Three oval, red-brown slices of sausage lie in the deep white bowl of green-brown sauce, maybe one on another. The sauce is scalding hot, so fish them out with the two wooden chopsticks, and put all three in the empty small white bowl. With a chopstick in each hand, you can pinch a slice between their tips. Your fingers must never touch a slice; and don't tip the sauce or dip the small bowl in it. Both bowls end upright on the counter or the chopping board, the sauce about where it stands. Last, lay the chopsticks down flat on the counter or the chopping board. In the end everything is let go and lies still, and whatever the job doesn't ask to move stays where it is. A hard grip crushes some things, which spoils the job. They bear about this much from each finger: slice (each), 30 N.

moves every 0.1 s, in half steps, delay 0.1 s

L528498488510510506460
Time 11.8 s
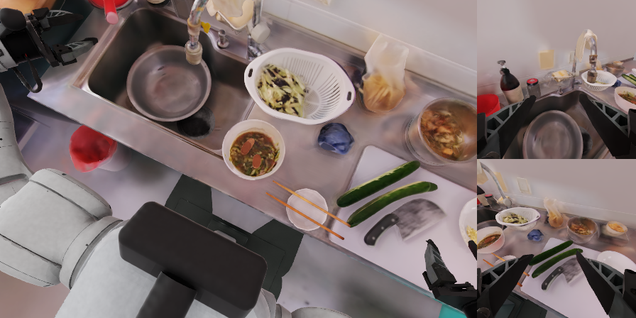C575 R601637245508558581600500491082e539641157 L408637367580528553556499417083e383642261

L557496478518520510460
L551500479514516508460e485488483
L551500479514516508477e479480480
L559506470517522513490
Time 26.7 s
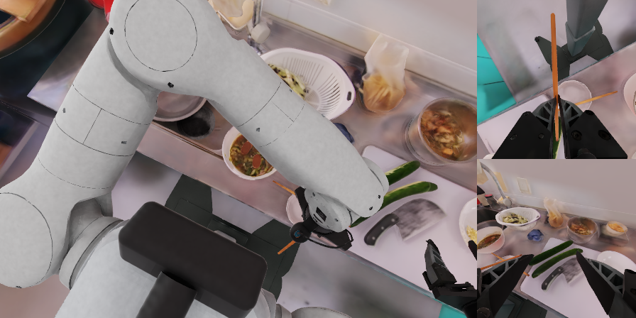C575 R601637245508558581600500491082e539641157 L541665250506598479440520577006e478566303

L483488480489464513494
L479488480492466514494
L476490484493466516494
L476490484493466516494
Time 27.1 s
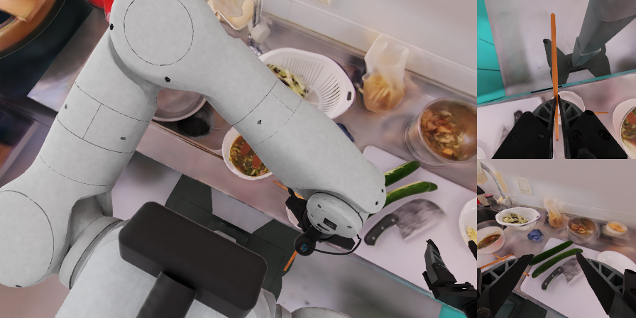C575 R601637245508558581600500491082e539641157 L537663245501597475418515555006e477569305

L476492486492466514494
L474496487492466514494e486520520
L474498487493466516494e486526520
L471502487491466517494
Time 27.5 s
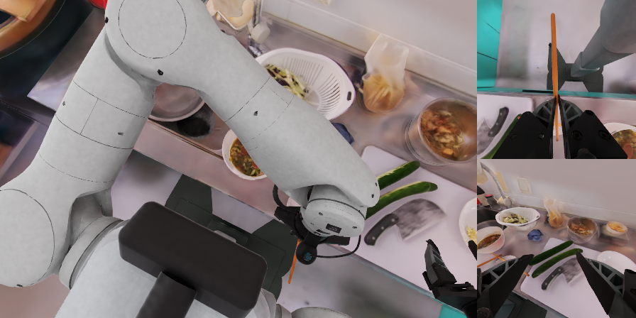C575 R601637245508558581600500491082e539641157 L533662243498596472407509535006e475570307

L471506489493466516494
L471512498496466516494
L470518501496466516494
L469526507496464516494
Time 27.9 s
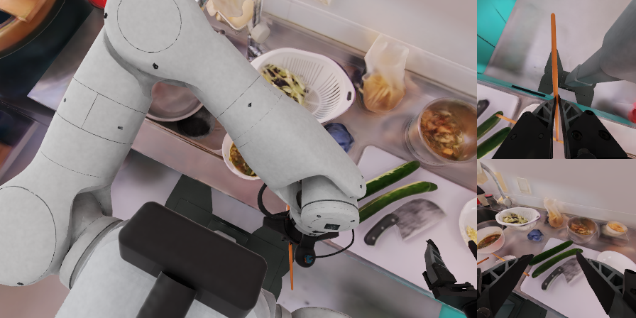C575 R601637245508558581600500491082e539641157 L527664242495594467401498510006e473574310

L467530510497464515494
L464534517499464514494
L461538521500466516494e465544527
L453540527505464516494e461544528
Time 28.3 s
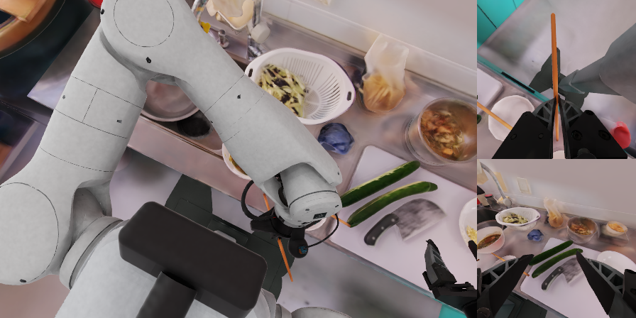C575 R601637245508558581600500491082e539641157 L519671246493594466403486481006e467580315

L452540528505464513494
L449536535507468512494
L450534541510470513494
L463524529508480509494e478488506
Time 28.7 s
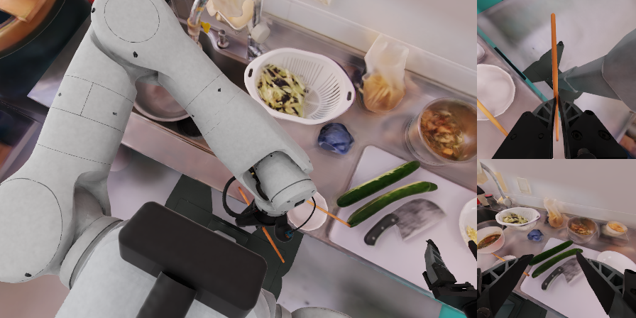C575 R601637245508558581600500491082e539641157 L510679253492596471412480458006e459585319

L462522530509482507494e481480504
L456524547517478509494
L459520540514480508494
L458520534513482506494
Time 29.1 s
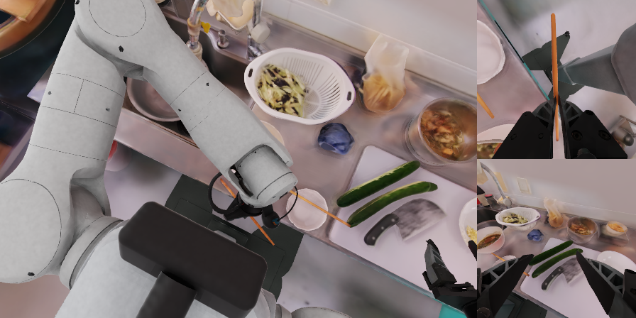C575 R601637245508558581600500491082e539641157 L502683261491597479419480444006e454584321

L451524538516480507494e480480502
L451522536514482508494e490468499
L452520545517484509494
L447522545518482508494
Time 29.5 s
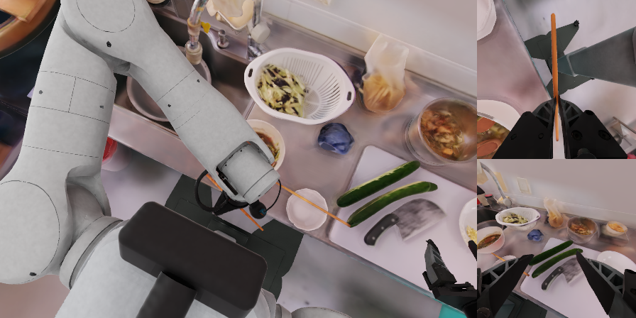C575 R601637245508558581600500491082e539641157 L493688268488599489428484432006e451581321

L449522539518482508494e495474496
L448520538518484508494e501478495
L448522538518484508494
L449522532516486507494
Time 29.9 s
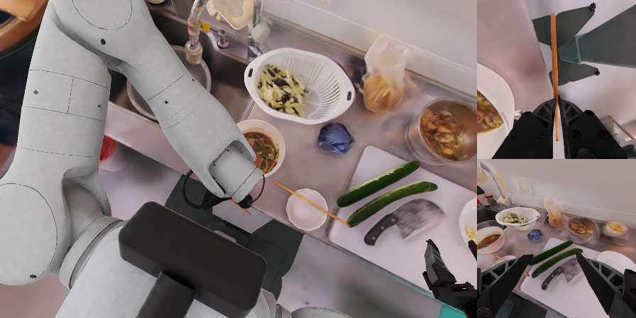C575 R601637245508558581600500491082e539641157 L484692276484599499437490423006e450578321

L468514517509490504494e514480492
L471512510506492503494e529470485
L473510521512494505494
L472510516510494506494
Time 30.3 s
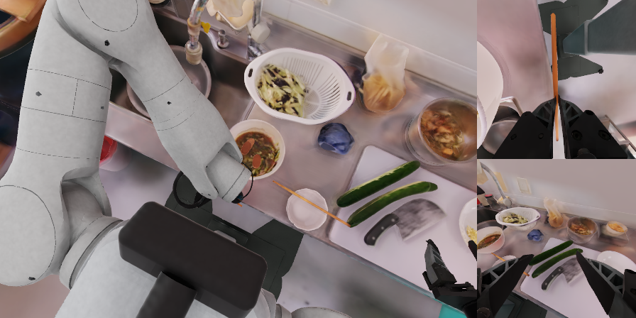C575 R601637245508558581600500491082e539641157 L476696281481598507444495417006e453575319

L480510509506496503494e530478484
L482510506505496501494e539470479
L484504512506498503494
L487504510505498501494
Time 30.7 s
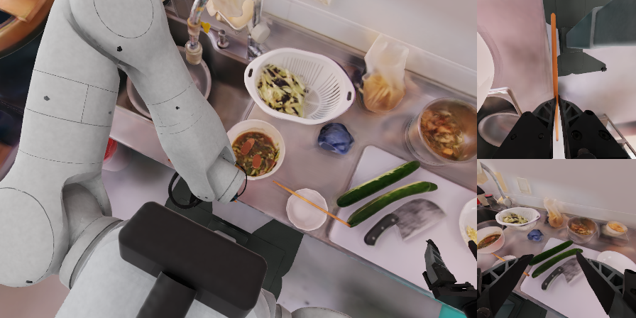C575 R601637245508558581600500491082e539641157 L473697282479597510447497415006e458572317

L490504506e528480481
L488506503503496501494e535476477
L488504512506498503494
L494502506
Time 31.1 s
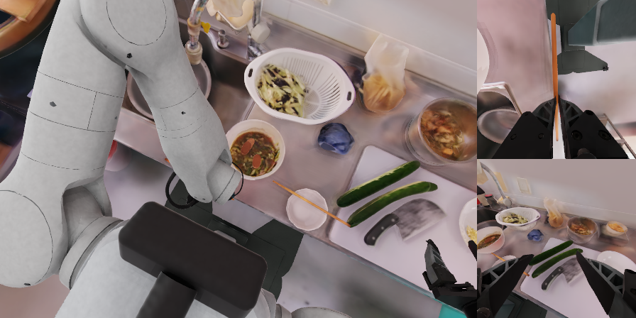C575 R601637245508558581600500491082e539641157 L470698284478597513449500414006e462569314

hold
Le509494492
Le509494492
hold
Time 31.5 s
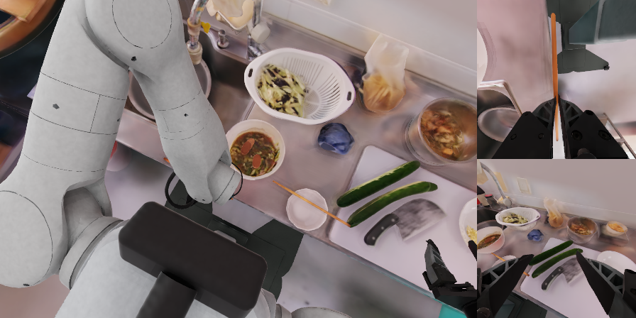C575 R601637245508558581600500491082e539641157 L470699284478597513449500414006e464568313

hold
hold
L500516500
L500532500
L499526498492500486494
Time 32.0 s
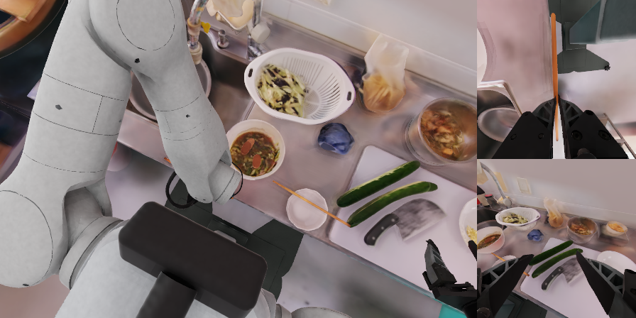C575 R601637245508558581600500491082e539641157 L470701284478597513449500414006e462569314

L498510497482500473494
L492498498480498470494
L495498503482498469494
L494498501481498467494
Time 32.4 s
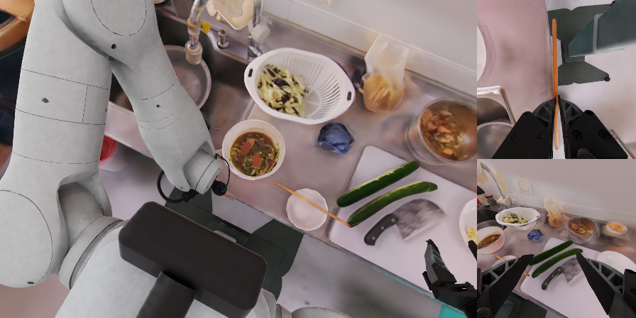C575 R601637245508558581600500491082e539641157 L471703283497600502448500415006e452569317

L495498503481496467494
L494498501480496470494
L495498503480498470494
L494500506482498469494
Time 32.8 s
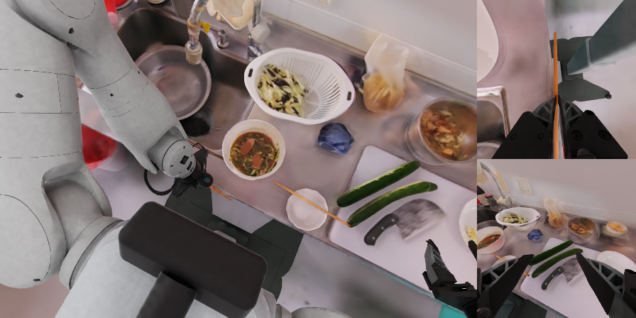C575 R601637245508558581600500491082e539641157 L471702283523596485448500415006e434568319

L494502506482498469494e421518500
L494502506482498469494e423526499
L496502505482496469494
L492504502480498470494
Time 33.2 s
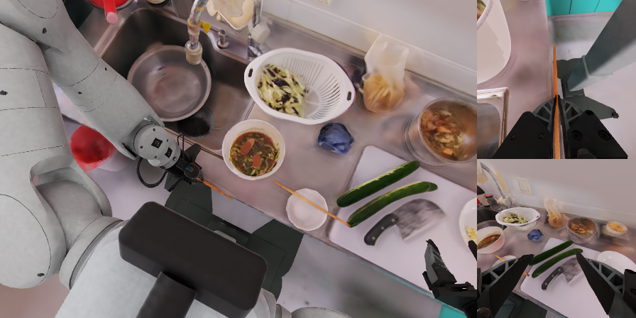C575 R601637245508558581600500491082e539641157 L472702283543587474448501415006e422571319

L492504502480498470494
L492506502481498472494
L493506500480498470494
L495506499480498470494e451564492
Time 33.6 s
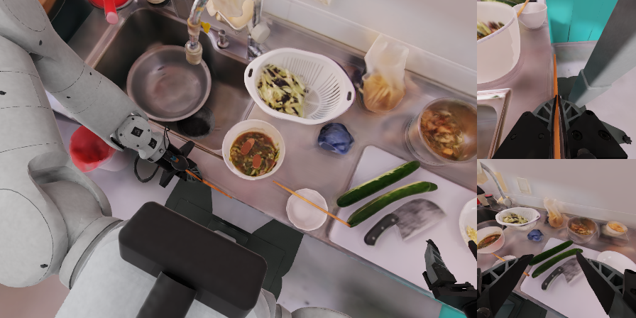C575 R601637245508558581600500491082e539641157 L471701284564567462448500414006e411581319

L495506499480500470494e453570488
L495506499481498467494
L495508499482498469494
L491510496488500484494
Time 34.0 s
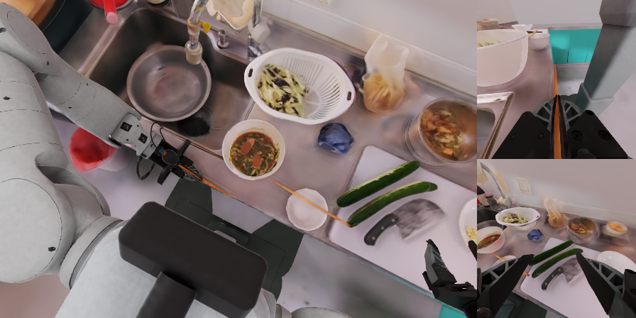C575 R601637245508558581600500491082e539641157 L472701284576547455449501414006e405592317

L491508493e470520485
L503460501504508500494e446470471
L514416515512512497494
L531408533521520492494
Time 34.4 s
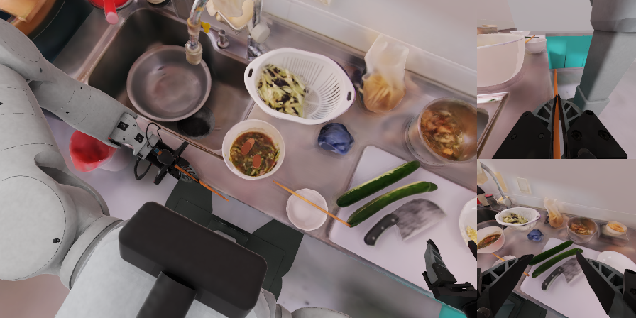C575 R601637245508558581600500491082e539641157 L470695283575544450444502417006e398592313

L532424539527526491494e471448475
L530436536530530492494e472460477
L533434536532526491494
L531438537531526493494
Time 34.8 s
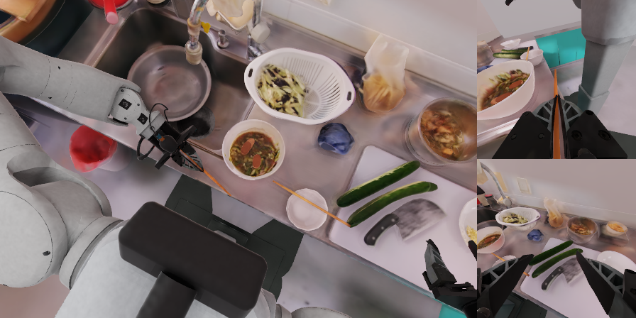C575 R601637245508558581600500491082e539641157 L475684289567551446431517430006e394582310

L529438537532528495494
L529444537533528497494e498464489
L530444538535526496494e497470488
L531448540535522496494
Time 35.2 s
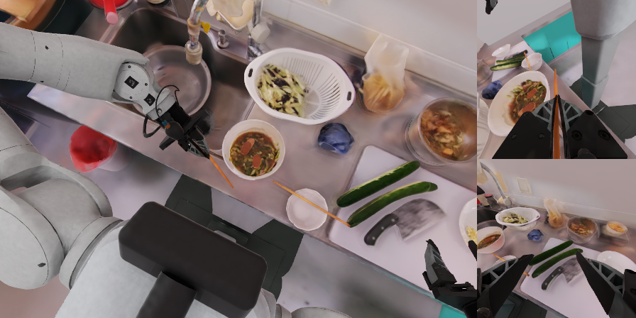C575 R601637245508558581600500491082e539641157 L480673296559561447420532449006e394574308

L531452540535522500494
L530456538536524502494
L528460539538524501494
L524464537536522502494e509476495
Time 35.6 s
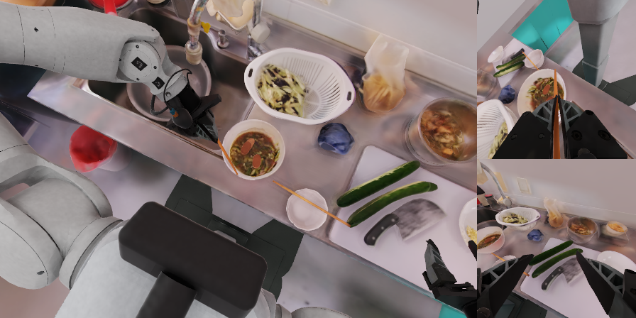C575 R601637245508558581600500491082e539641157 L486664305550575457414543474006e397566307

L523466535537520504494e509478495
L524468532537518504494
L523470531537520504494
L520472530537520504494
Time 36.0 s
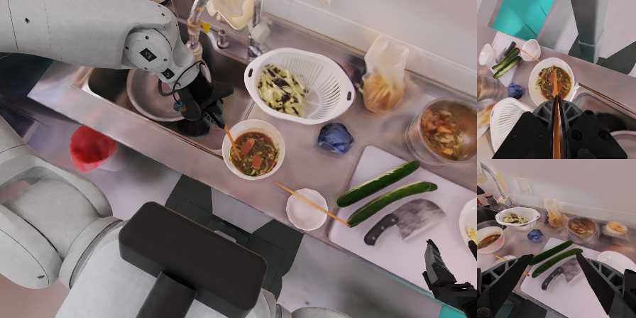C575 R601637245508558581600500491082e539641157 L491658313543586472410544497006e399561306

L519474528536520506494
L516476523536518506494
L515478521537518508494e513480495
L512482516537520508494e511484496
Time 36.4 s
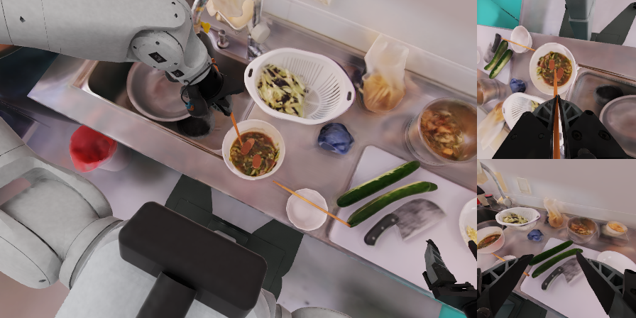C575 R601637245508558581600500491082e539641157 L493654318537592488409539516006e403556304

L513484513536520506494
L506492506519512505494
L502496499505504501494
hold
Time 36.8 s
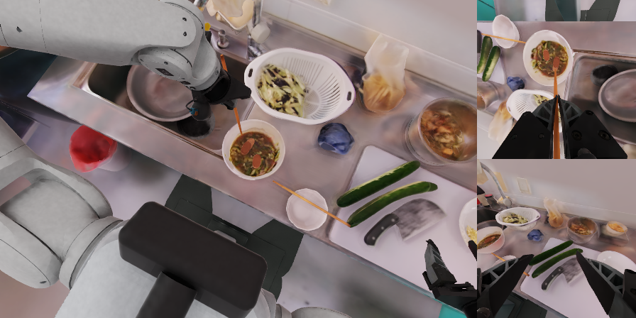C575 R601637245508558581600500491082e539641157 L495652321534594503410531531006e405553304

hold
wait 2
R498502504500496500500e503498501
R491508517499488498500e512494497
R482518532498476497500e526488496
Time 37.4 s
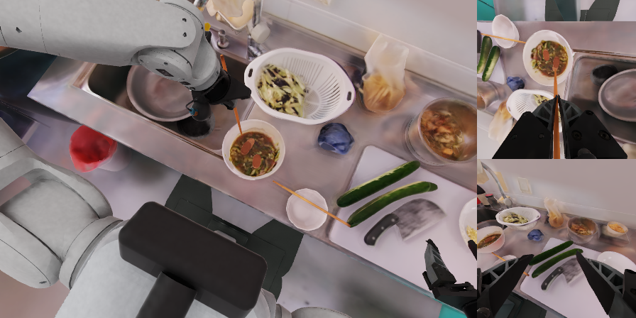C575 R600638246505558581600499494082e540640157 L495651321534594503410531531006e404553304

R473528544500464496500e537482497
R463538552501456497500e546476496
R454550555499452498500e555470498
R444560551499448498500e558464500
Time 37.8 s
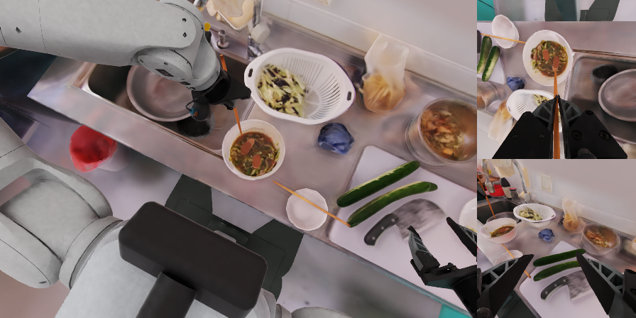C575 R594643255486558580598495520082e547637156 L495652321534594503410531531006e404553304

R436566545500444500500e563460505
R431574533500446504500e565456508
R432578522500448507500e563454512
R434580506500452507500e560454516
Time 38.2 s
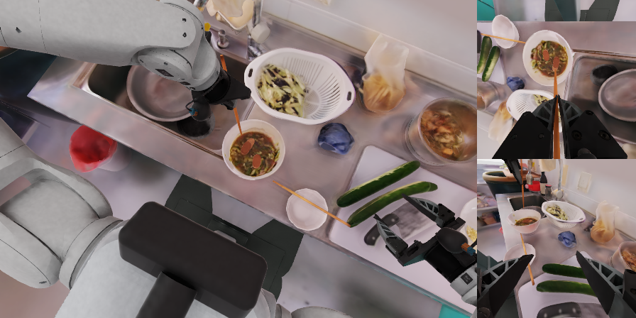C575 R579658264452556568580495560082e561627158 L495652321534594503410531531006e404553304

R438576493500458507500e555456519
R444574480499464510500e551458519
R454566474496468509500e545460522
R466558469495474508500e538464522
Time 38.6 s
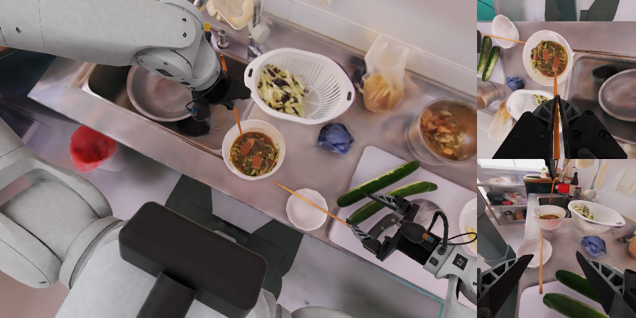C575 R567671261432552552560497580082e571619161 L495652321534594503410531531006e404553304

R473546470499480505500e529470518
R482534473499488505500e520478511
R490522483498494504500e511486507
R498510492e505494504
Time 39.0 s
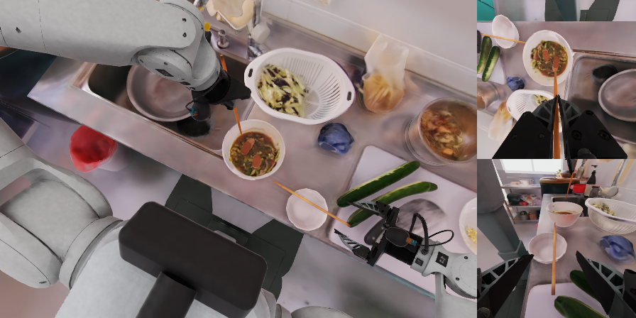C575 R563678257426550545551500586082e576614164 L495652321534594503410531531006e404553304

hold
hold
hold
hold
R490504506500500500460
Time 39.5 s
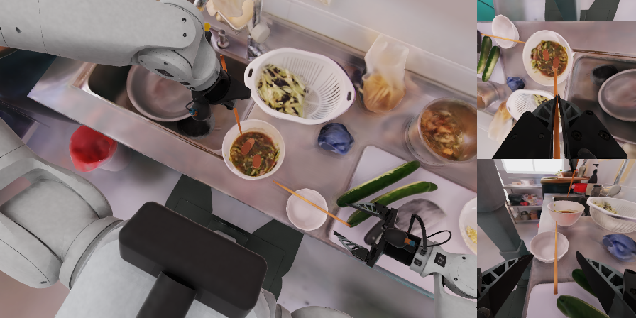C575 R563678256426550544551500586082e576614164 L495652321534594503410531531006e404553304

R482506513500500500460
R477506511500498500460
R478506513500498500478e514482508
R476508514500500500490e515482510
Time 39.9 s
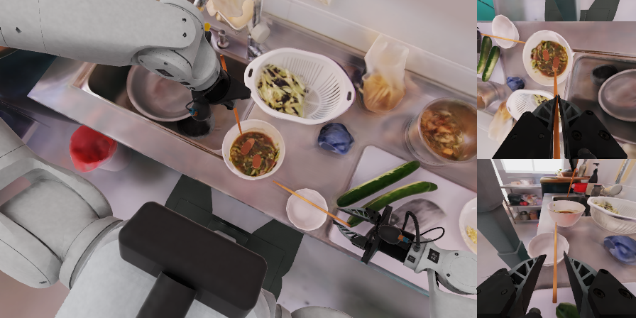C575 R560679259426550545552500586033e577614165 L495652321534594503410531531006e404553304

R472510512
R469510511
R473506513
R475506512
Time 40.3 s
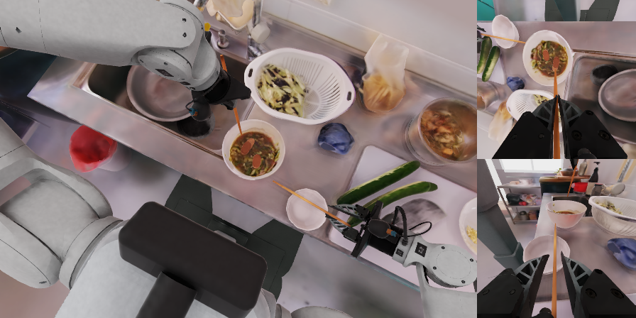C575 R555681262426550545552500585028e579611167 L495652321534594503410531531006e404553304

R483504507
R485508506
R486512508
R485512506
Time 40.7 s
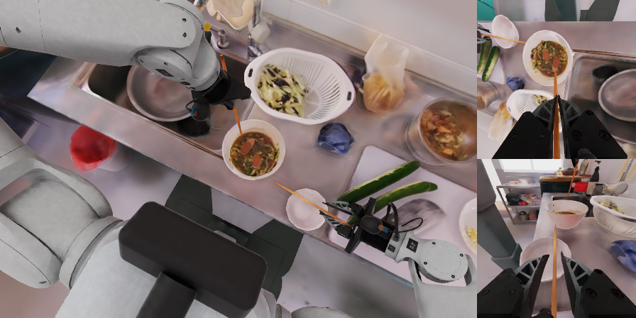C575 R552683264426550545552500585028e580611168 L495652321534594503410531531006e404553304

R486510508
R488508507
R489508504
R489508504
